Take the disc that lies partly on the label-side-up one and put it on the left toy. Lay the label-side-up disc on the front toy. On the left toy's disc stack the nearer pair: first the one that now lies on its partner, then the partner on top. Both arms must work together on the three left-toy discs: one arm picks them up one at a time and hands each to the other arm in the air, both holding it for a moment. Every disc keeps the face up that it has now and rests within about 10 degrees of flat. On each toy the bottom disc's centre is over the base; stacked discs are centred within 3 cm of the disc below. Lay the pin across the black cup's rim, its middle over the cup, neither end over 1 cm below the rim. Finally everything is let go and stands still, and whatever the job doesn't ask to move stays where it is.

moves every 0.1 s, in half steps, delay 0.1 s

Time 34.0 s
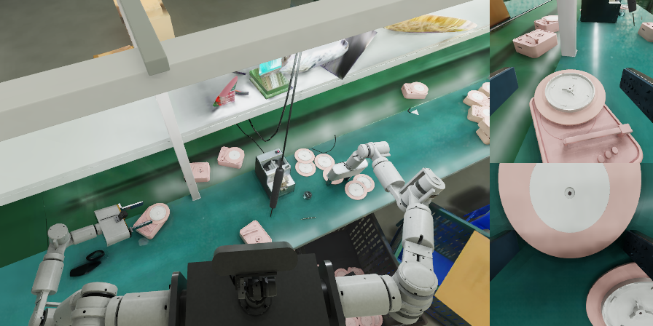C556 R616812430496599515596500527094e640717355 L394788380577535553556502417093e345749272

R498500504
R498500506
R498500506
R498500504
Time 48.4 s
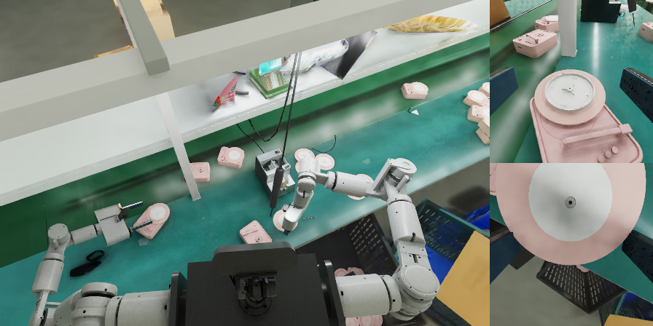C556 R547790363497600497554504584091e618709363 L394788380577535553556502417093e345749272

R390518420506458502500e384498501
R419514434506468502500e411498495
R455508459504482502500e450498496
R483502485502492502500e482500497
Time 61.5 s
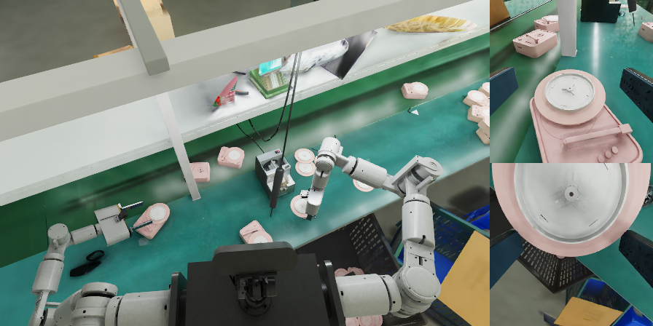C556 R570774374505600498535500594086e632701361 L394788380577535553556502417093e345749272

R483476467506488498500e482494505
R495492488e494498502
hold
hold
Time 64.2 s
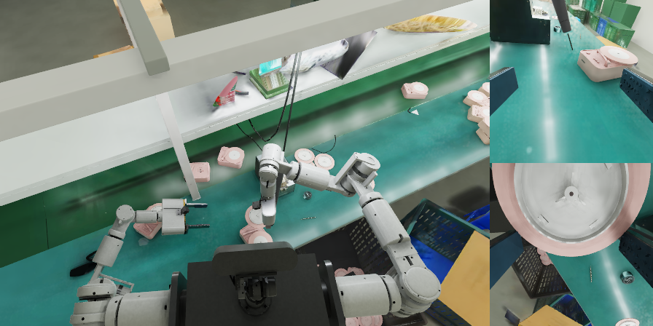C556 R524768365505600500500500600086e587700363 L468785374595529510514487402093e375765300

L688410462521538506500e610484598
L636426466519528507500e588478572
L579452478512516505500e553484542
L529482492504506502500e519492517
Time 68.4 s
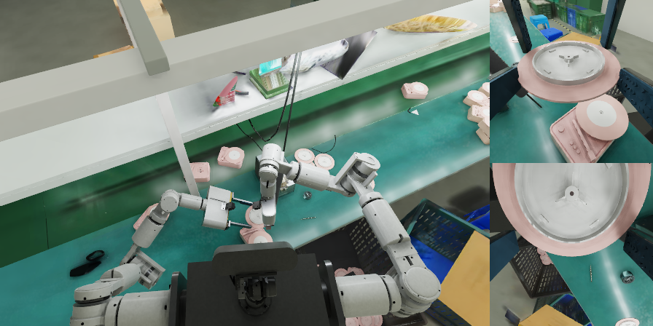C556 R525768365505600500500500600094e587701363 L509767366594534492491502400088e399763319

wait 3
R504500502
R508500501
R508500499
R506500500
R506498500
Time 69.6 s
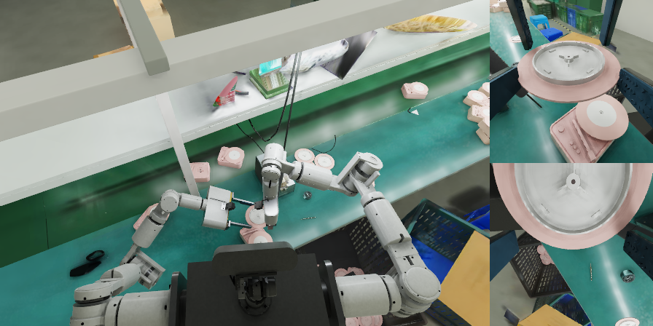C556 R527767365505600500500500600094e589701364 L509767366594534492491502400088e399763319

R504496500
R504496500
R504496500
R504496500
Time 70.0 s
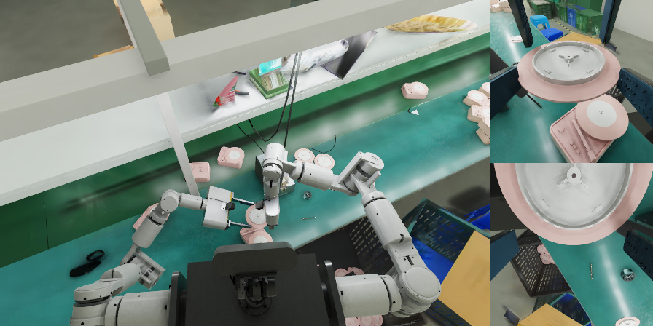C556 R527767365505600500500500600094e589700364 L509767366594534492491502400088e399763319

R504498502
R504498502
R504496500
hold
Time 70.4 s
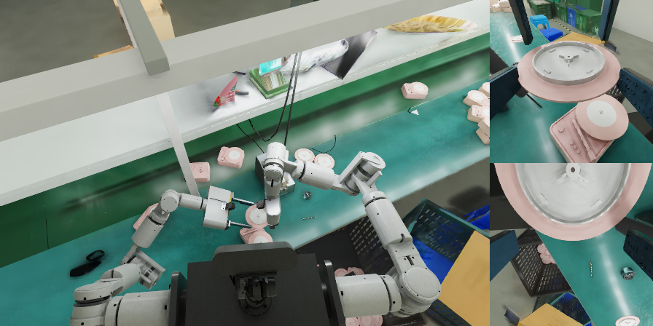C556 R528766365505600500500500600094e590700364 L509767366594534492491502400088e399763319

hold
Le490496505
Le490496505
hold
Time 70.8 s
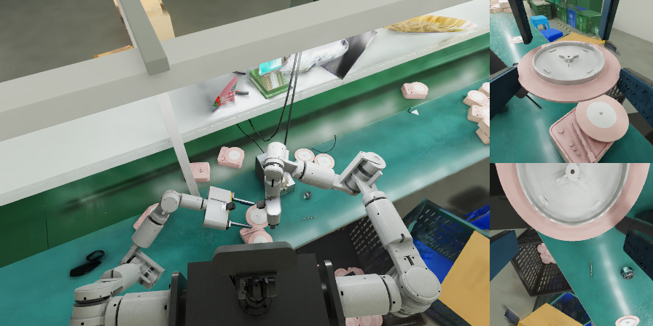C556 R528766365505600500500500600094e590700364 L509767366594534492491502400088e398763319

hold
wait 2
L490506505498498500500e494502496
L463520517494492498500e479506484
L426538534492484499500e461514467
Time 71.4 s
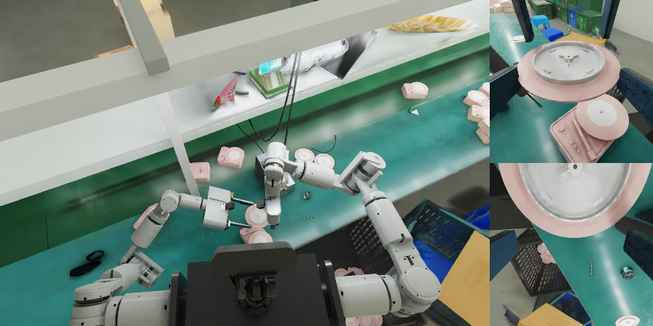C556 R528766365505600500500500600094e590700364 L507768367594534493493501400088e396763318

L387556545488478499500e446516450
L353568547486472497500e433516437
L325572543488468497500e424512424
L300570537490464499500e420506418
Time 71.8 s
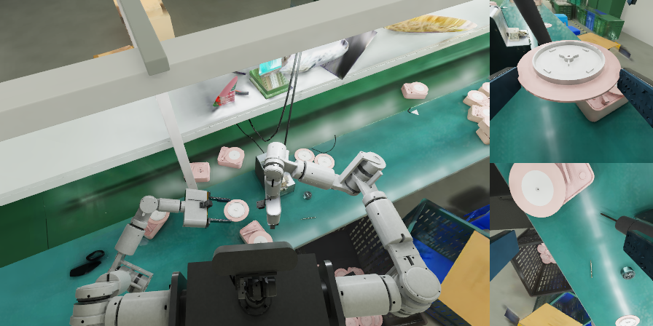C556 R528766365505600500500500600094e590700364 L481779377595532508510493401088e385766308

L286560528494462500500e419496414
L279548517498462502500e421488414
L282532507502464504500e427480417
L295514498505468508500e436474427
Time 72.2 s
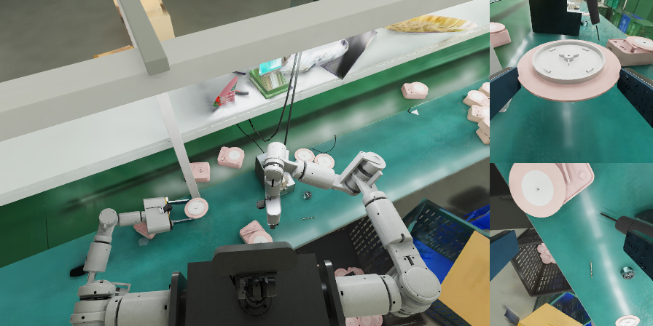C556 R528766365505600500500500600094e590700364 L436790383589532532537491407088e369765290

L317498492507472508500e445472436
L351486489509478507500e456474447
L391484490509484507500e467478462
L437490495504490506500e480486477
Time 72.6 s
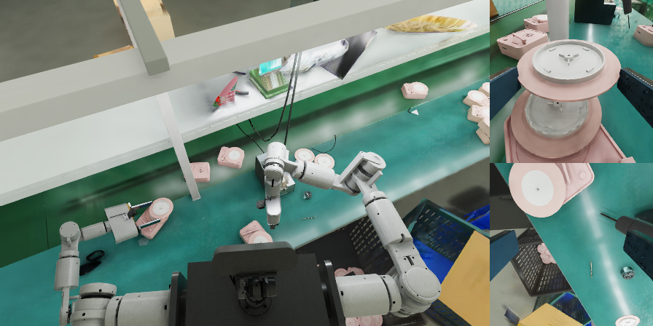C556 R528766365505600500500500600094e590700364 L400790381579534550554499416088e358761278

L478496498e493494492
L496500498
hold
hold
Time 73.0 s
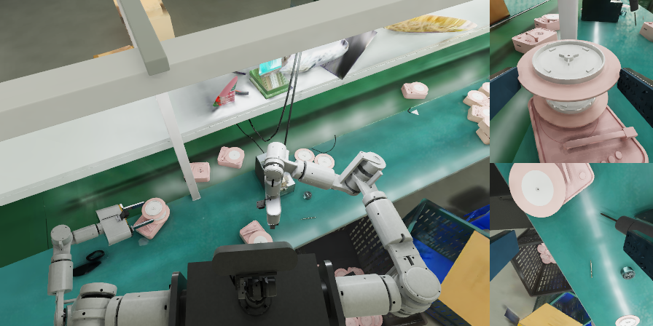C556 R528766365505600500500500600094e590700364 L395789381577535553556500417088e357759275

hold
L500512502
L502524500
L502526500
L502528500
L502518500502500500500
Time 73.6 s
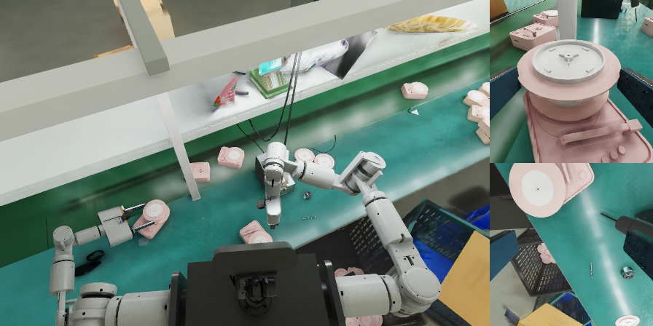C556 R528766365505600500500500600094e590700364 L395794380577535553556500417088e358760275

L502516500
L500522502
L500516502
L500508500
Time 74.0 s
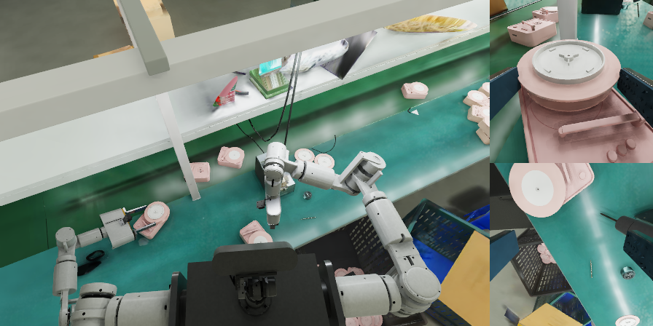C556 R528766365505600500500500600094e590700364 L395798380577535553556501417088e359761276

L500508500
L500504500500500500514
L500500500500500500506
hold
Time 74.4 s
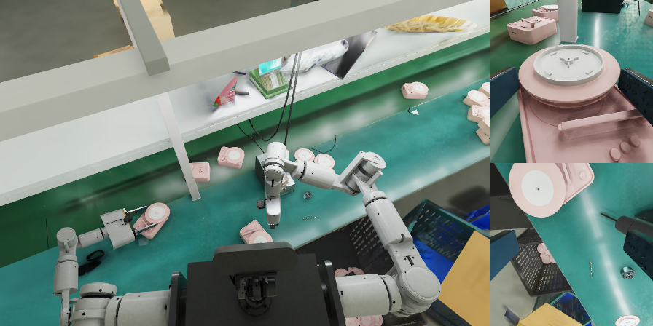C556 R528766365505600500500500600094e590700364 L396799380577535553556501417089e359761276

hold
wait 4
L496498498
L492494495
L494484494
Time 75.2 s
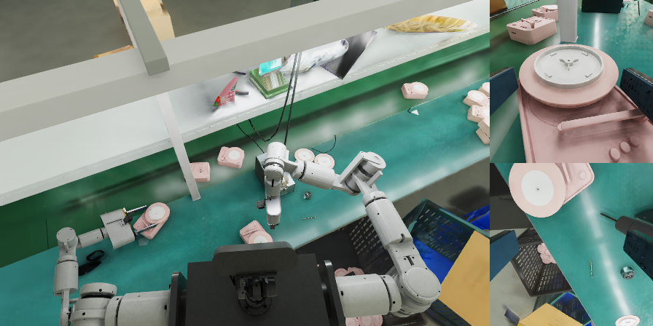C556 R528766365505600500500500600094e590700364 L395799380577535553556501417093e359761276

L496476496
L496472498
L496472498
L498472496
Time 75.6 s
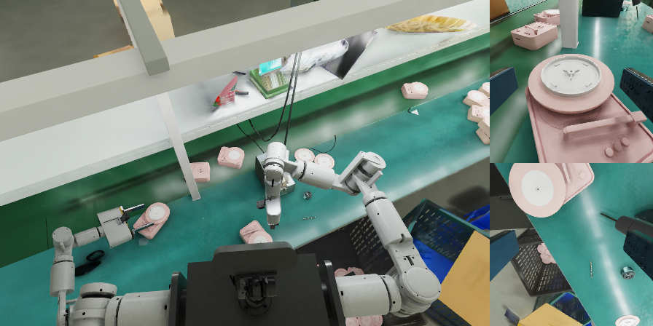C556 R528766365505600500500500600094e590700364 L394794380577535553556501417093e358760275

L498472496
L498482498
L498494500
hold
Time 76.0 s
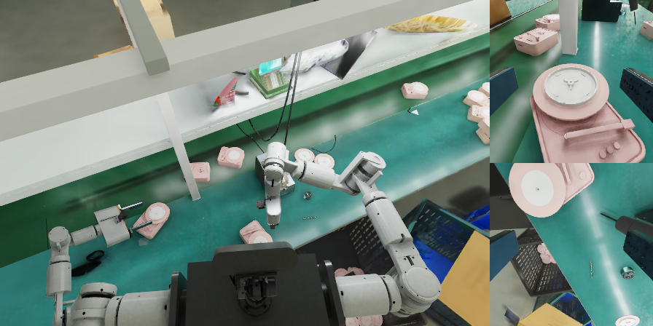C556 R528766365505600500500500600094e591700364 L394789379577535553556502417093e356759274

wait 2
R513502513502500498500e506498502
R548506547503500492500e526492504
R593510583503498486500e551484508
R632510606503498482500e573478508
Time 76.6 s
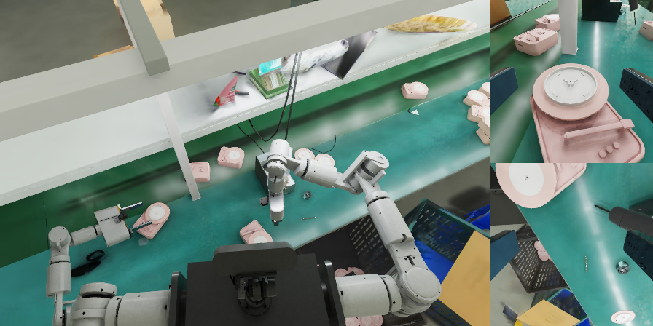C556 R535767372508600501499499600094e595699365 L394789379577535553556501417093e356759274

R661506612502498478500e583476506
R672500601500498478500e584474502
R665494582496500480500e578476496
R637492558497502486500e564482495
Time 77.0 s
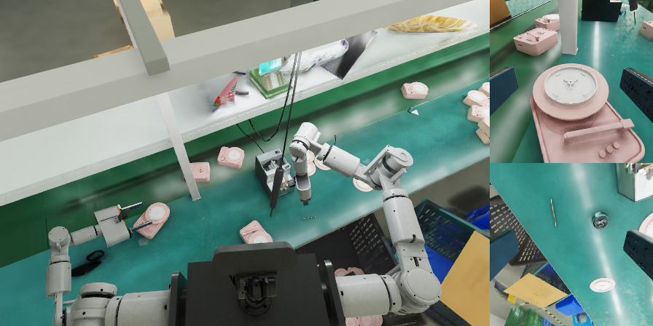C556 R568768393523597502495499600094e610694365 L394789379577535553556501417093e356759274

R587494532497502492500e542488495
R535496513e516494497
R506498504
hold
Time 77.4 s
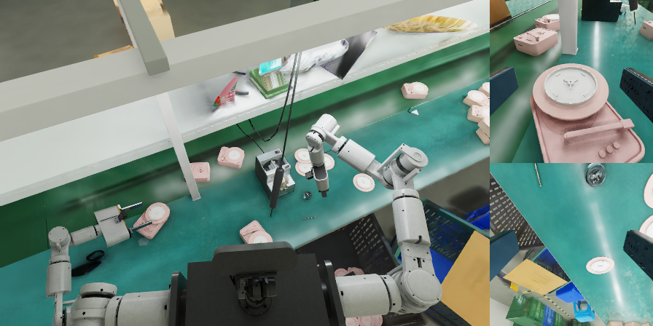C556 R584767399529596500497501600094e618692365 L394789379577535553556501417093e356759274

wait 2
R502504504e502502500
R505512518500498504500e506508500
R511522533501494508500e514516499
R520532549503494510500e520524496
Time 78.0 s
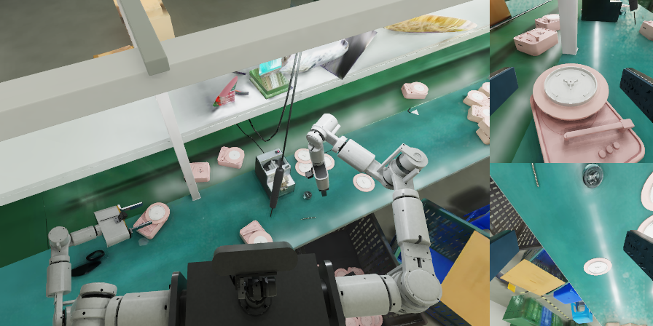C556 R584768402527596501494501600094e619693365 L394789379577535553556501417093e356759274

R535540562505494510500e526530496
R551548570505490510500e530534494
R568554573505490508500e533538491
R588562574506490504500e533540489
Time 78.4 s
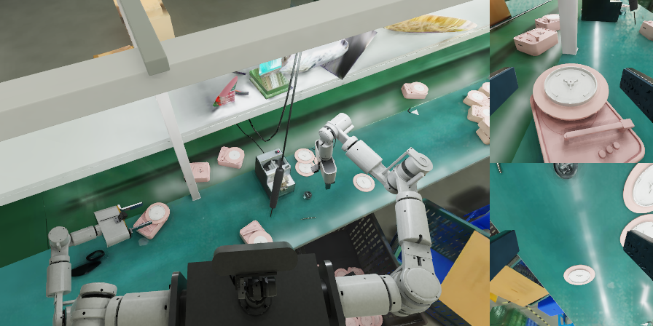C556 R593777415520598505487497599094e624699363 L394789379577535553556501417093e356759274

R608564570508488501500e537540487
R625566561506488498500e539540485
R638568550503488492500e533540483
R645566535503488488500e533538481
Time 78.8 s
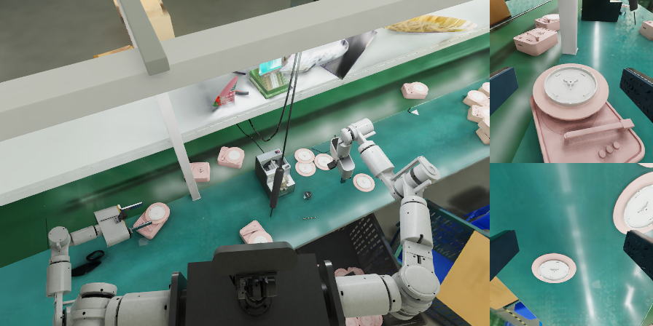C556 R616790430519597512477493597094e632707361 L394789379577535553556501417093e356759274

R646562519501488486500e535534481
R641556505499488486500e533528481
R626548496497490486500e529524482
R606538490497492488500e521520486
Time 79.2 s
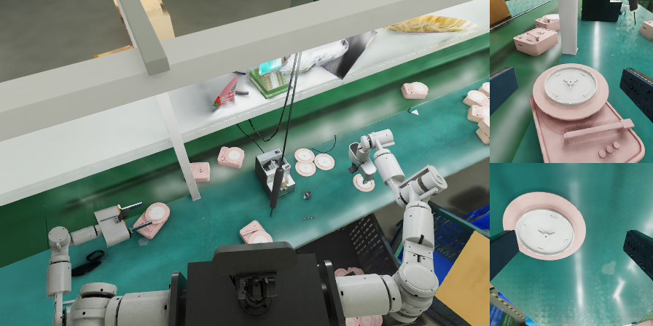C556 R646802434528595514466496594094e638714357 L394789379577535553556501417093e356759274

R577526490497494490500e519514489
R548516492498496494500e510508493
R518506497e506502498
hold
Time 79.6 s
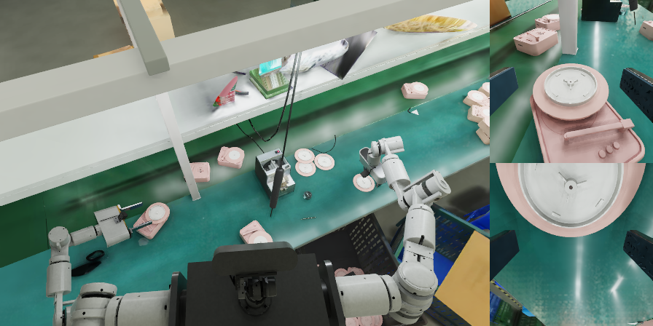C556 R659807432533593514462499592094e641716355 L394789379577535553556501417093e356759274

hold
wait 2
R500506500
R500510502
R498510504500498500500
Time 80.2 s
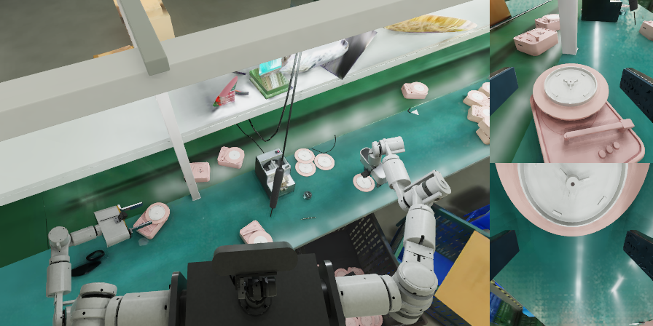C556 R660808432533593514462499593094e641716355 L394789379577535553556501417093e356759274

R498510502
R500508502500498502500
R500508502
R500508502
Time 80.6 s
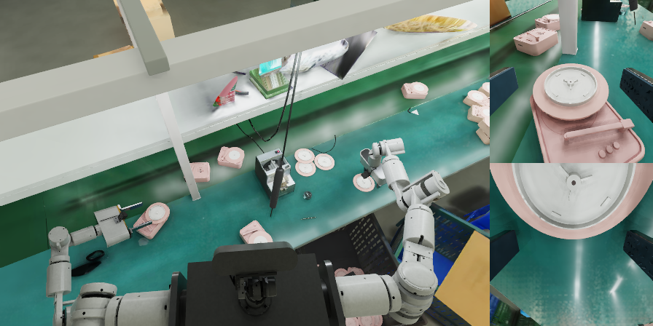C556 R661809432532594514461499592094e640717355 L394789379577535553556501417093e356759274

R500504500
R498504500
R500506500
R500506500
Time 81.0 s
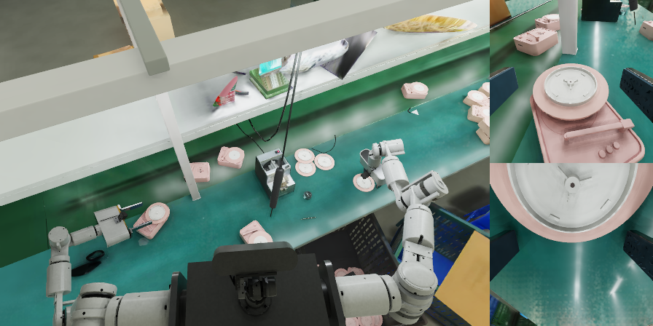C556 R661811433532594514461499592094e639717355 L394789379577535553556501417093e356759274

hold
R496502500
R494502498
R496502496
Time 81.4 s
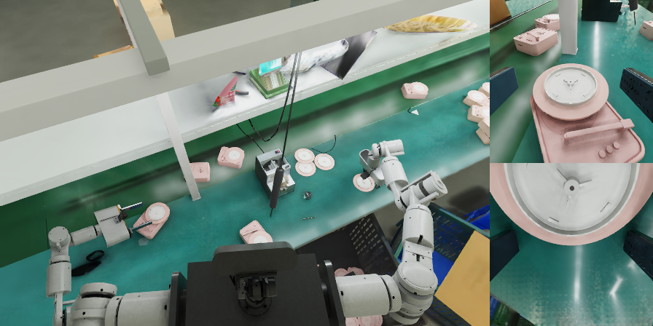C556 R660811433532594514461499592094e639718356 L394789379577535553556501417093e356759274

R496500498
R496500498
R496500498
hold
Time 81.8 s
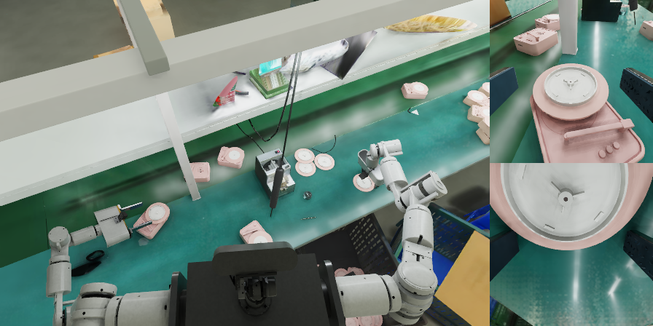C556 R659811433531594515460498592094e639718355 L394789379577535553556501417093e356759274

R498502498
hold
R500504500
hold
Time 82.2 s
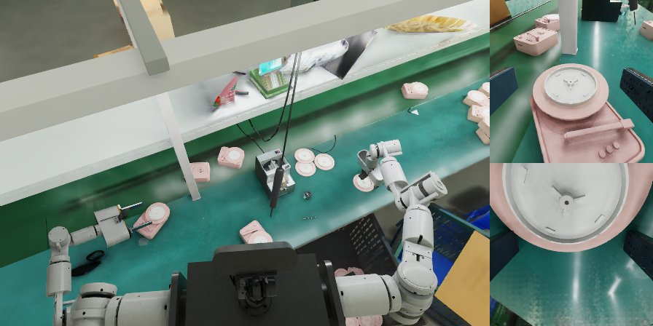C556 R658812433531594515460499592094e639718355 L394789379577535553556501417093e356759274

hold
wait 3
R496498500
R494496500
R496498500
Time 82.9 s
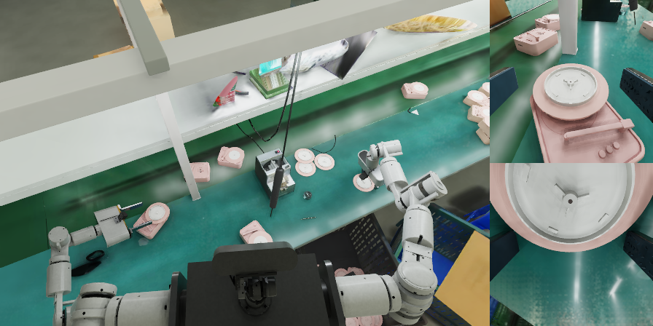C556 R659812432532594515461499592094e639718355 L394789379577535553556501417093e356759274

hold
R500502500
R498502500
R498502500
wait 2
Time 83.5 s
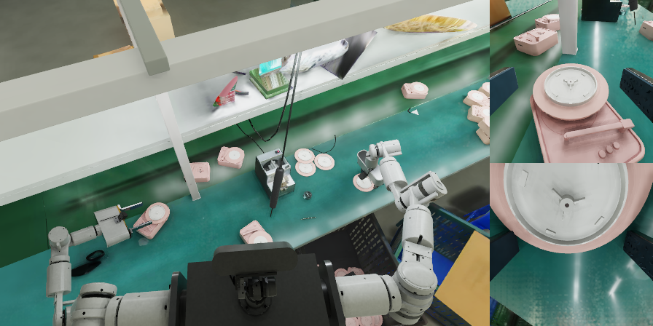C556 R658812432531594515461499592094e639718355 L394789379577535553556501417093e356759274

hold
R500502498500498500494
R500500500500498500494
R500500500500500500488
R500500500500500500488
R502500500500500500488
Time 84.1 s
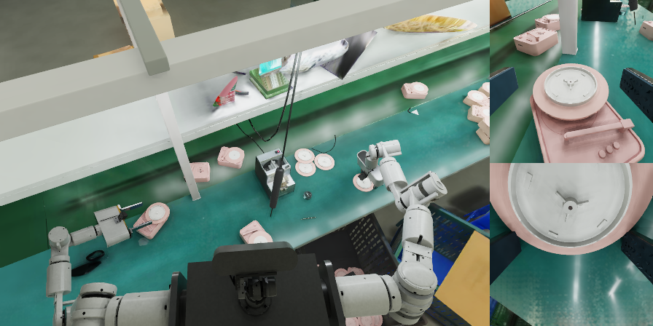C556 R658812432531594515460499592090e639719355 L394789379577535553556501417093e356759274

R500500500500500500494
R500500500500500500494
R500488500500500500494
R500478500500500500504
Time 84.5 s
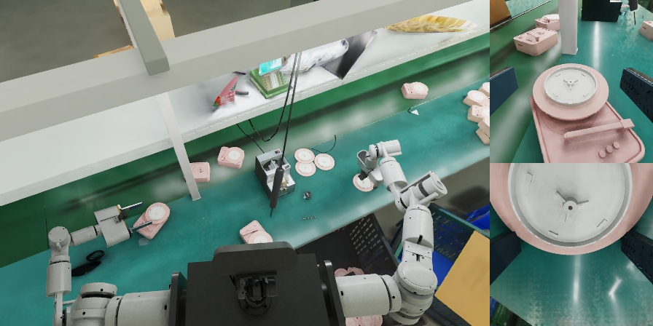C556 R657812432531594515460499592090e640718355 L394789379577535553556501417093e356759274

R500474500
R502472500
R502476500
R502488500
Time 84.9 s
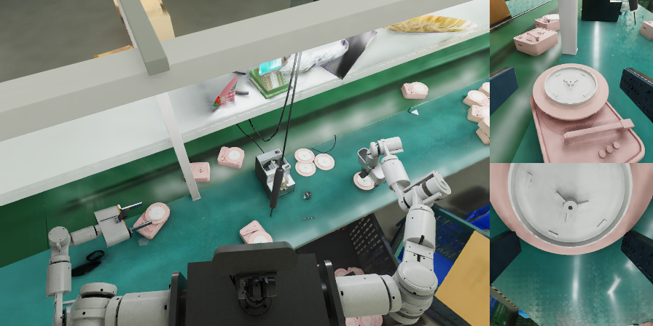C556 R657807432531594515460499592090e641717355 L394789379577535553556501417093e356759274

hold
hold
hold
R490498501e498500500
R462496499500500504500e494500502
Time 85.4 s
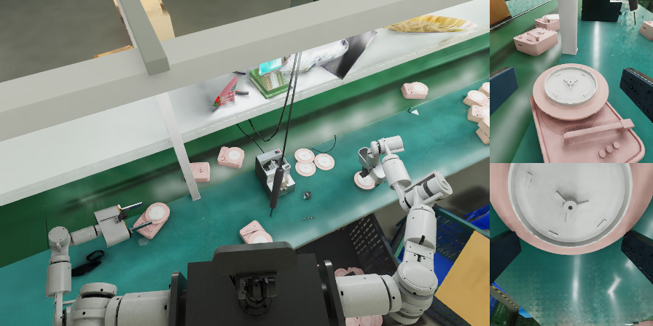C556 R657806432531594515460499592090e642716355 L394789379577535553556501417093e356759274

R423490496501502508500e490500505
R391486490499502510500e483502507
R364480480497502512500e477502510
R345474466495502514500e475500510
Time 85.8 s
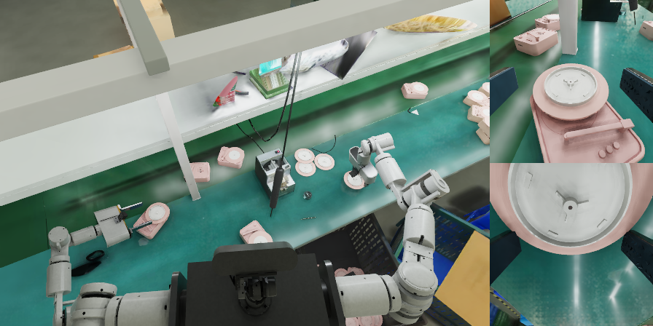C556 R640804430526596514463497593090e640716356 L394789379577535553556501417093e356759274

R338468448495500512500e473500510
R338464428493500511500e473500510
R349460409490498507500e469500510
R366458396490498503500e467500511
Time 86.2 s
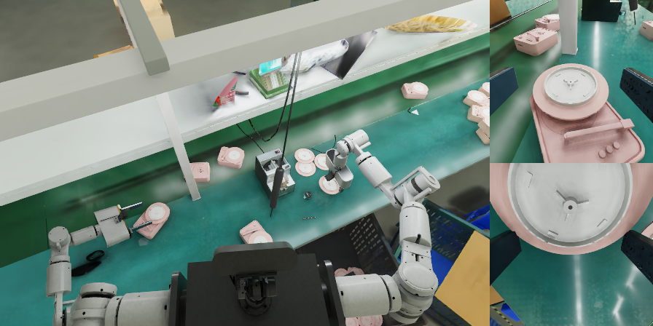C556 R606797418518598509465498594090e634717358 L394789379577535553556501417093e356759274

R387458388492498499500e469500510
R411458386492496497500e469500508
R436460393494494494500e471500508
R456464401497496492500e474498506
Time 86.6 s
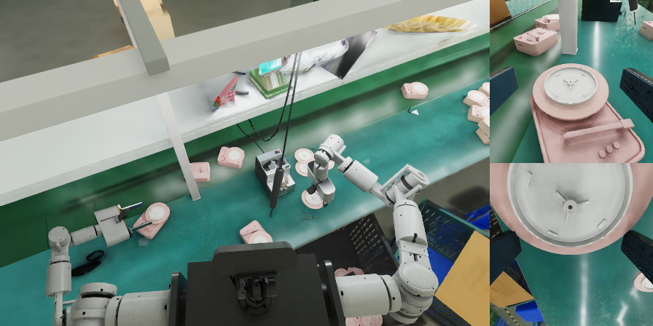C556 R584788394519598503464504593090e627717360 L394789379577535553556501417093e356759274

R474468416499496490500e476498506
R487474433499496490500e478498506
R492482452502496494500e484500503
R498490472e492500501
